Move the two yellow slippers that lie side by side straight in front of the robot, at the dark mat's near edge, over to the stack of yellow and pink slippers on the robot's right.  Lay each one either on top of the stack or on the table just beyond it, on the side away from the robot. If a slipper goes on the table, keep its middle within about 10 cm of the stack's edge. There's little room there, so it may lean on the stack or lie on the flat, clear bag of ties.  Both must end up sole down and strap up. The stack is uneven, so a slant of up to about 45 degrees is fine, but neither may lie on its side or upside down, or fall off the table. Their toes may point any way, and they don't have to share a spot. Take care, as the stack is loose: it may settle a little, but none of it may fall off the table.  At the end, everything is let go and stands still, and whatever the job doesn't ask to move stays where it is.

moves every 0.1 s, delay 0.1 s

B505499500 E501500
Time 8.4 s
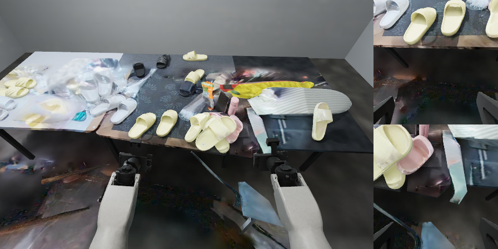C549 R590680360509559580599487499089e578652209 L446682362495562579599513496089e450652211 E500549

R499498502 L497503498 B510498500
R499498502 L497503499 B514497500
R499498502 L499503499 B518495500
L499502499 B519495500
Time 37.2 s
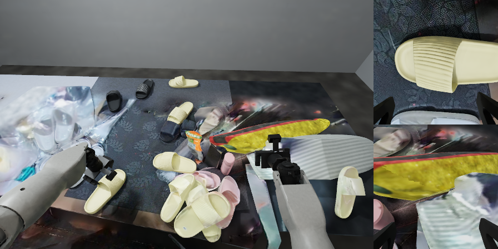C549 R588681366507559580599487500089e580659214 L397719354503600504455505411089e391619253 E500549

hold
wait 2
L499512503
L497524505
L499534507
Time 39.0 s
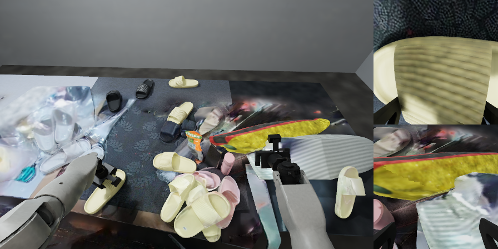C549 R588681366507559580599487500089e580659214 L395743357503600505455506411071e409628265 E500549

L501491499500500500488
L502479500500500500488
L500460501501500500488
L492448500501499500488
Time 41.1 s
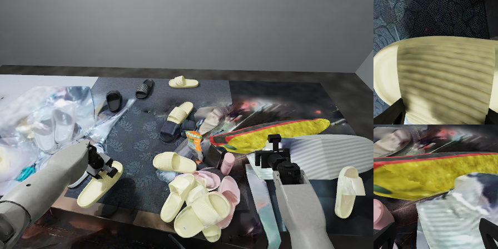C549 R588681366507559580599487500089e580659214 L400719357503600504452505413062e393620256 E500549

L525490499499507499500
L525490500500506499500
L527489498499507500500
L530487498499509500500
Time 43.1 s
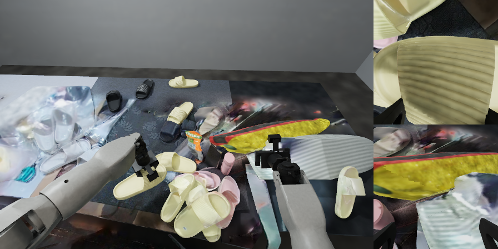C549 R588681366507559580599487500089e580659214 L456707352506600495416502445062e403625263 E500549

L529496503500507500500
L531495503501507499500
L532497502501508500500
L537497501500510500500
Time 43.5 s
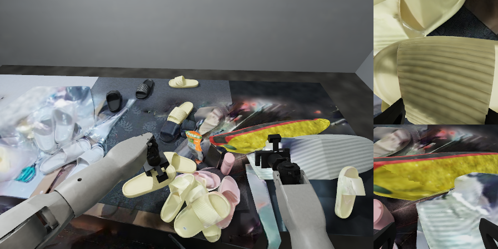C549 R588681366507559580599487500089e580659214 L467707352506600494412503453062e408626266 E500549

L528496503500507500500
L530495504501507499500
L531497502501508500500
L535497502501509500500
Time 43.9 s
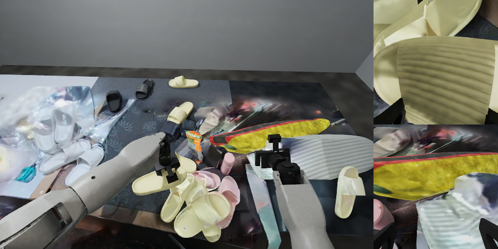C549 R588681366507559580599487500089e580659214 L480706351506600493407503463062e415628270 E500549

L528497503501507499500
L530496503501507499500
L531497502500508500500
L536496502500510501500
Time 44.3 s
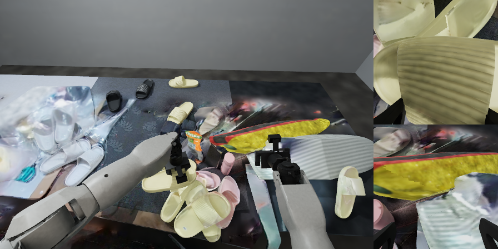C549 R588681366507559580599487500089e580659214 L491705351507599493404504471062e420629272 E500549

L530496503501507500500
L530496503501507499500
L531498501501508499500
L536497502501509500500
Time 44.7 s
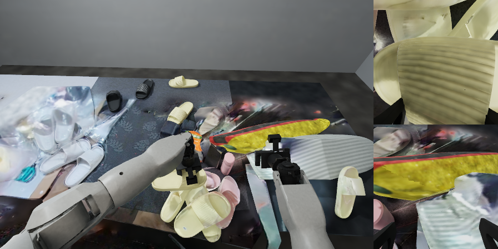C549 R588681366507559580599487500089e580659214 L503705350506599491402504482062e428630276 E500549

L528496503501506500500
L530496502500506499500
L532500500499507500500e521495515
L536501499499507500500e525493517
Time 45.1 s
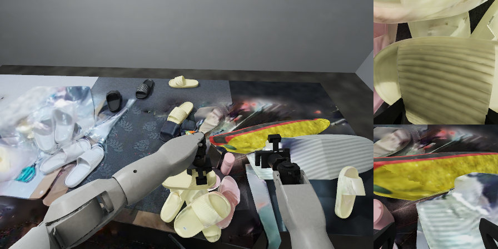C549 R588681366507559580599487500089e580659214 L515705349505599490400504491062e437630280 E500549

L527497502500505499500
L530498500499504498500
L531503499498504499500
L535506498497505500500
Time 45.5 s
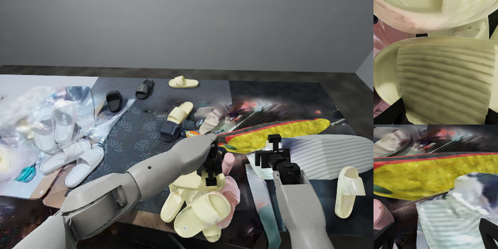C549 R588681366507559580599487500089e580659214 L526706348505599487400504497062e446629284 E500549

L538510496496505499500e534495512
L537515494495504498500e536493512
L523515500496503499500
L509516504497501500500
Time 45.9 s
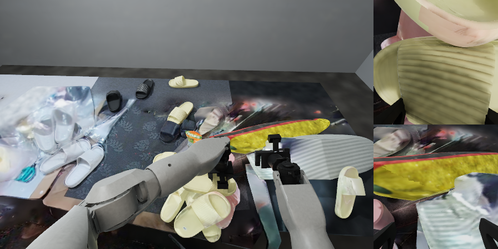C549 R588681366507559580599487500089e580659214 L540712344505598480400505503062e457628287 E500549

L503511505
L499508503
L498504502500501500528e498493508
L497503502500500501528e496491509
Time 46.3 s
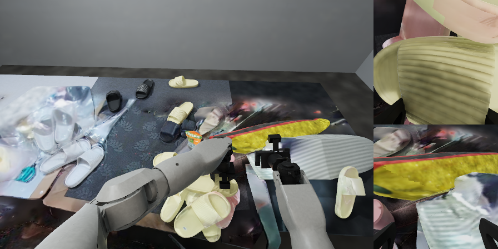C549 R588681366507559580599487500089e580659214 L540715345505597478400506503071e461628288 E500549

L497498506501500501519
L499496508
L497488507
L497480506
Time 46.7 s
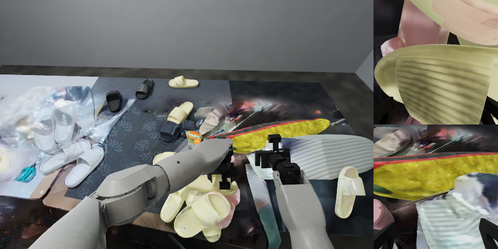C549 R588681366507559580599487500089e580659214 L540715345504598478400505504088e459625290 E500549

L493463506507499500500e467486511
L491450506513499499500e454483511
L488453506514500499500
L486468503511499500500
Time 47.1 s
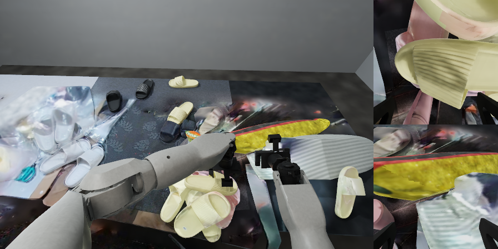C549 R588681366507559580599487500089e580659214 L541700346506599489400507504088e451622292 E500549

L489487503506499501500
L494498500
L496504500
L498503500
